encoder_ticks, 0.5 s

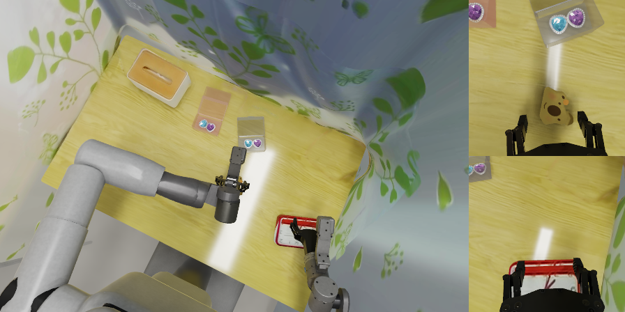R joints -30 38 5 -125 33 52 3, 358 -258 116, 61 22 -76, 34 -94 0, 69. L joints -66 16 99 -95 -139 -10 79, 379 10 76, 31 7 -95, 22 -97 0, 72. Camera 308 -30 1096, 14 7 -99, 43 -90 0
1707,2482,2102,623,2421,2639,2085,69,1293,2235,3173,966,470,1930,2952,72

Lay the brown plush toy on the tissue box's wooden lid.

1706,2499,2095,623,2445,2630,2066,70,1314,2216,3180,996,474,1919,2941,72
